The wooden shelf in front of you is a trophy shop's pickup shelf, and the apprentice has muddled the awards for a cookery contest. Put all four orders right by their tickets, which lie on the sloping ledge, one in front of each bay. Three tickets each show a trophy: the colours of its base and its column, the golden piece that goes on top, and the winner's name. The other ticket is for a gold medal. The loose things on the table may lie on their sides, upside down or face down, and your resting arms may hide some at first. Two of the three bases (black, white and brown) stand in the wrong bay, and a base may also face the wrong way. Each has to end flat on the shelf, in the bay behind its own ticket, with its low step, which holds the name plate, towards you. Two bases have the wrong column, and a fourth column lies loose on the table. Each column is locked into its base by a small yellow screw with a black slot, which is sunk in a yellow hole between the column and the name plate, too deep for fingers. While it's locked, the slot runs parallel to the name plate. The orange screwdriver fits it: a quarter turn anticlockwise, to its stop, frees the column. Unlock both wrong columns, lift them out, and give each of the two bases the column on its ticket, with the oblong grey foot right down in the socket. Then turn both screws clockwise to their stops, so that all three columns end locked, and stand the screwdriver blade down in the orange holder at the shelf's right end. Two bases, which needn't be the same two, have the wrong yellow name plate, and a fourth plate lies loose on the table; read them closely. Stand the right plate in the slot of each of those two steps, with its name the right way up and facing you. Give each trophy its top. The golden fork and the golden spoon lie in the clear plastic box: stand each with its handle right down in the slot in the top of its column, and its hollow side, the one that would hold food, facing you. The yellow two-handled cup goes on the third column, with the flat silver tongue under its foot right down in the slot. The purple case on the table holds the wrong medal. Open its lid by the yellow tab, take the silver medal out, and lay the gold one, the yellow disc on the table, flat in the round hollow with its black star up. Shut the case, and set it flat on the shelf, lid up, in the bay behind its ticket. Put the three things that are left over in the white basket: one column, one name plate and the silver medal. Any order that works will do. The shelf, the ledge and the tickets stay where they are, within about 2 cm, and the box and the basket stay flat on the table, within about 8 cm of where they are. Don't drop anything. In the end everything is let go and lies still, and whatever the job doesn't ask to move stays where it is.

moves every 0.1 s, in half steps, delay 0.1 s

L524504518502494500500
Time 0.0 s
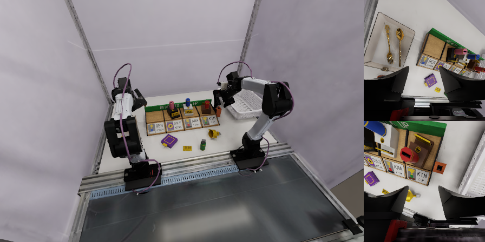C541 R567649460461582542588520543089 L435632433487570570581467548090

L550508535502490502500
L592518557502492502500
L613522571502492500500
L622524580504492502500
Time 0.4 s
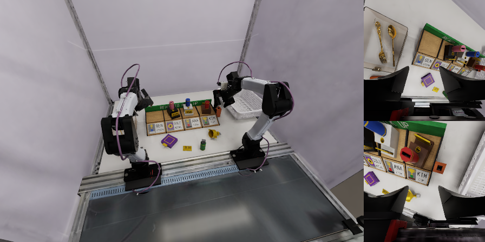C541 R567649460461582542588520543089 L446635436489572569583469546090

L627516586506494503500
L630502592513500511500
L634494597515506515500
L634496597516512519500
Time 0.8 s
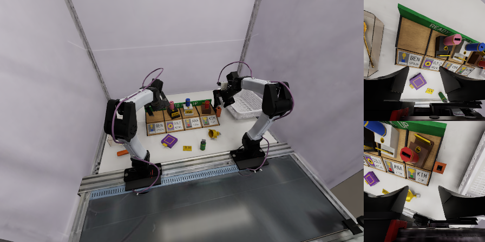C541 R567649460461582542588520543089 L469644445491576564588475541090

L634504595512516521500
L634508591510518523500
L635510587508520523500
L631508584510522523500
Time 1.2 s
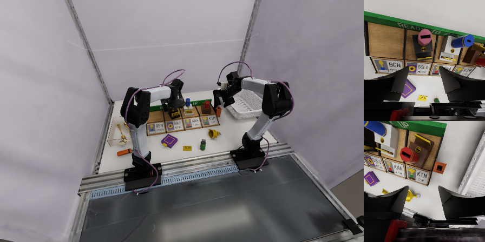C541 R567649460461582542588521543089 L492649457493575565595484529090

L624506578508522523500
L595510563510520519500
L572512553512516517500
L531524527510512515500
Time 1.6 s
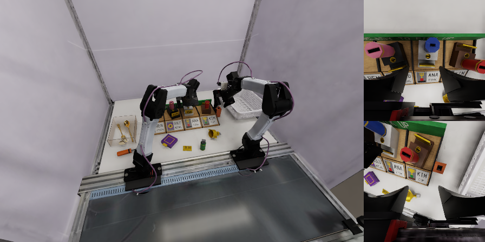C541 R567649460461582542588521543089 L513654468496573568599492515090

L512526519509508513500
L502510518509504509500
L499504512509500507500
L499500510507500505500
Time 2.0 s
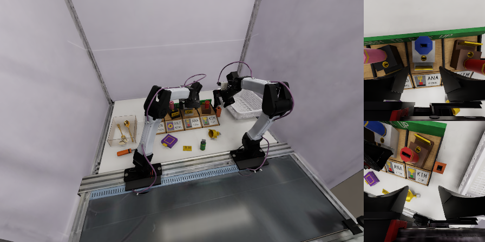C541 R567649460461582542588521543089 L515659469496573569599497510090

L499500508506498503500
L499500508504498504500
L499500506504498504500
L499500506
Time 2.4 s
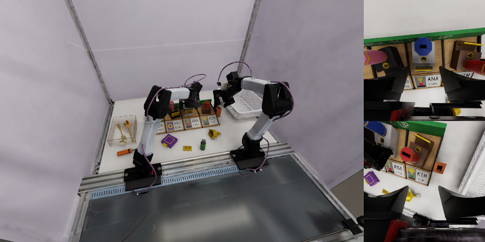C541 R567649460461582542588521543089 L515659470495572569600497509090

L500500504
hold
hold
hold
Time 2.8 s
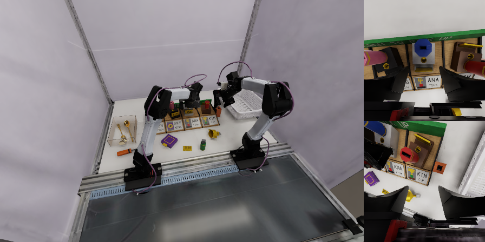C541 R567649460461582542588521543089 L515659471494571571600498510090

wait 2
L498514516
L495526533
L494534541
L496530545
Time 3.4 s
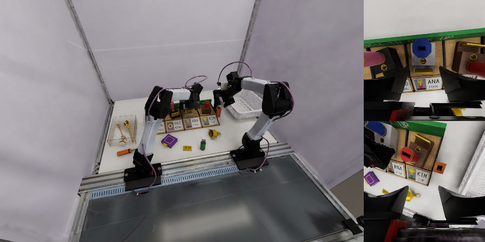C541 R567649460461582542588521543089 L515663471493571570600500509090

L496510545506500495500
L500494544507500493500
L505482536507500491500
L507482527505500491500
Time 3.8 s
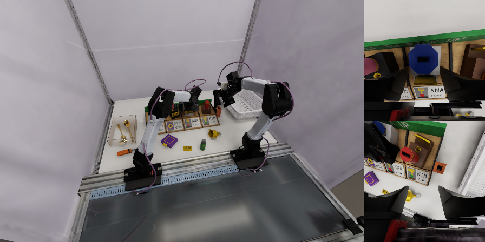C541 R567649460461582542588521543089 L514669476491571569599502510090

L506482520503500494500
L504482516503500494500
L504480516503500494500
L504480516503500494500
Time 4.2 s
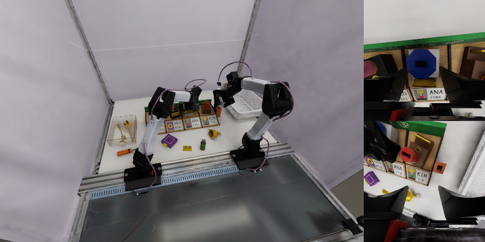C541 R567649460461582542588521543089 L514669476492571570599502510090

L503482514503500494500
L503488510
L502496502
hold
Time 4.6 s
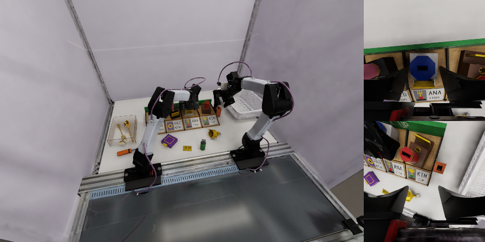C541 R567649460461582542588521543089 L514667478493570571599500510090

hold
hold
hold
L500498500500500500460
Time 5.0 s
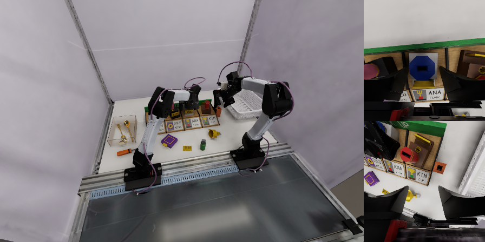C541 R567649460461582542588521543089 L514667478493570571599499510090

L500498500500500500460
L500498500500500500460
L500498500500500500460
L502498500500500500460
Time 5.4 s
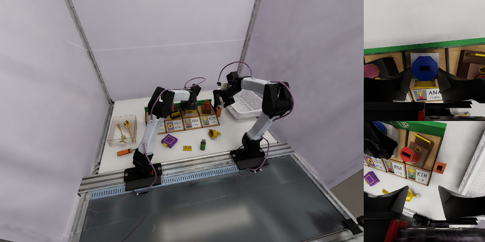C541 R567649460461582542588521543089 L514667478493571571600500510066

L502498500500500500460
hold
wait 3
L497478494498500500490
L495458490496500502490
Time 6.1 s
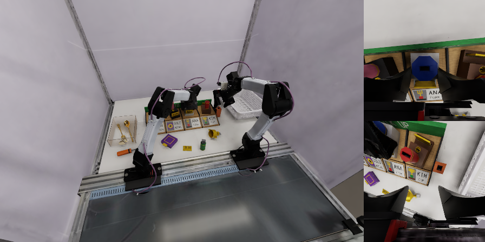C541 R567649460461582542588521543089 L514667478493571570600500510066

L493434489
L491414493
L479394492500500500490
L465378487500500500490
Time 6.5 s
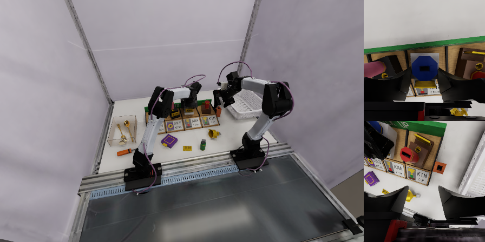C541 R567649460461582542588521543089 L514662477492574567600502509066

L445348489504498498490
L429320495512498495490
L399326498517498492490
L379344496521498492490
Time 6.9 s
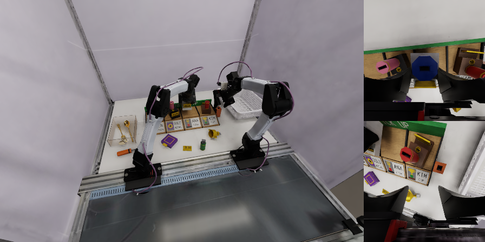C541 R567649460461582542588521543089 L508649476492576565600503509066

L350392483518498494490
L333440472510498499490
L329472473510498501490
L333476480512500499490
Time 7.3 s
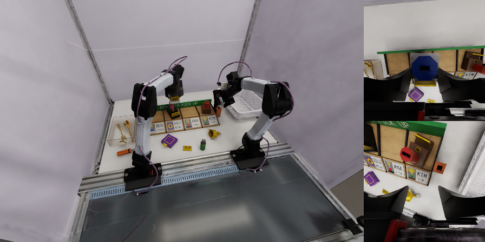C541 R567649460461582542588521543089 L481637472490575565599501515066

L357488494520500498490
L378494506528502497490
L413526511528504497490
L440554508524506498490
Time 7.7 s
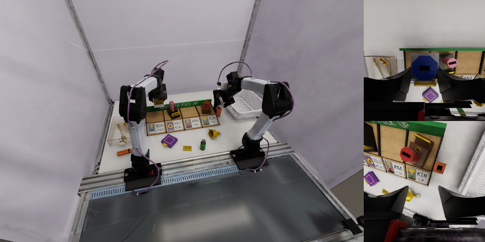C541 R567649460461582542588521543089 L459641468486575564598501519066

L461554510520506498490
L473542513520504500490
L482516522524504500490
L487504529526502499490
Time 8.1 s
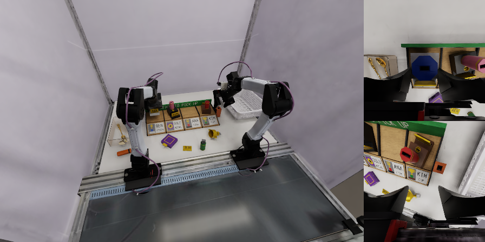C541 R567649460461582542588521543089 L452657465487576563598501519066

L492510523522502500490
L494520517516502498490
L495514513514502499490
L495506513512500499490
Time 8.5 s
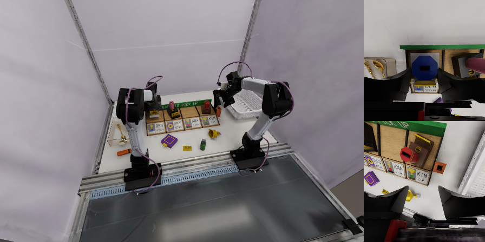C541 R567649460461582542588521543089 L451660466488574566598500518066

L495496515512500501490
L495494515512500501490
L495494513510500501490
L495496513510500501490
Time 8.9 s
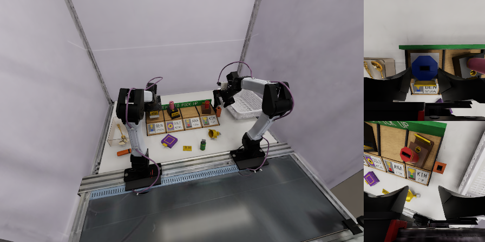C541 R567649460461582542588521543089 L451661466488574567598500518066

L495496511508500501490
L495494509508500501490
L497492506506500499490
L498492504
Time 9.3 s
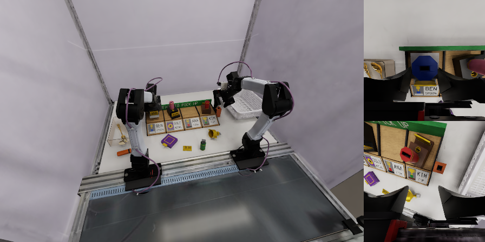C541 R567649460461582542588521543089 L451661467488572569598500518066

L500492502
L500494502
L502496500
L502496500
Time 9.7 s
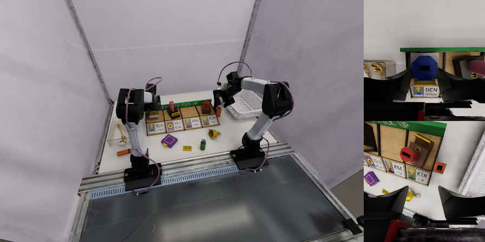C541 R567649460461582542588521543089 L451661467488571569598499518066

L502496500
L502496500
L502496500
L500496500
L500496500
L500496500
L500496500
L500496500
L500496500
L500496500
hold
L500506500
L498518502
L498526502
L498536500
L498546496
L497550494496500498490
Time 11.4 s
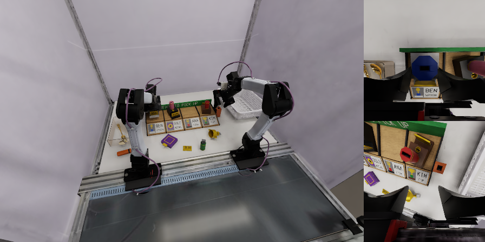C541 R567649460461582542588521543089 L451662467488570570598499518066

L498544498
L498534502
L500532502
L502532500
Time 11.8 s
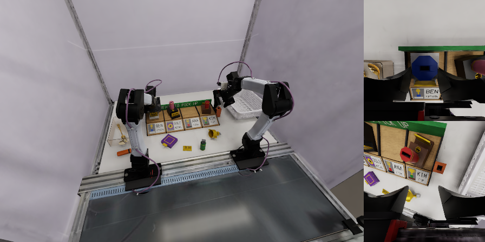C541 R567649460461582542588521543089 L450663467488570570598498518066

L500532498
L502534498
L502530496
L500522496
